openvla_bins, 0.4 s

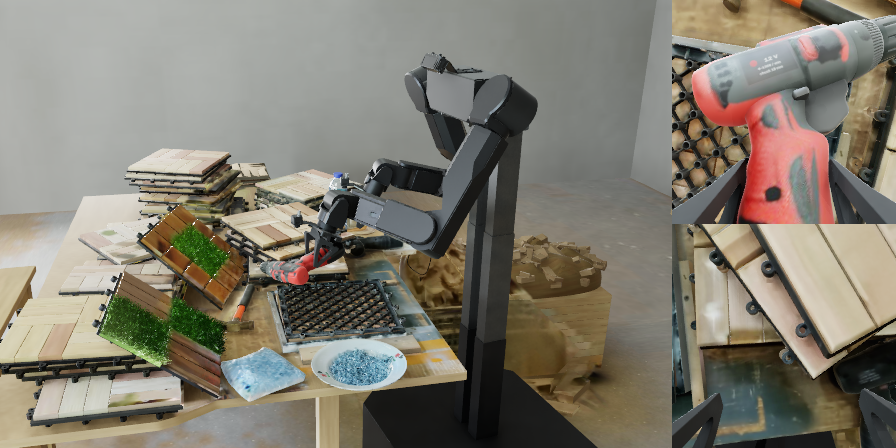R 66 -16 2144, -45 85 26, -10 -34 94, 99. L -62 97 1915, -38 92 12, -39 -27 88, 57. Camera 878, 0 -94 -34

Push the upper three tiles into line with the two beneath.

129 168 142 126 130 127 253 111 123 89 82 157 136 42
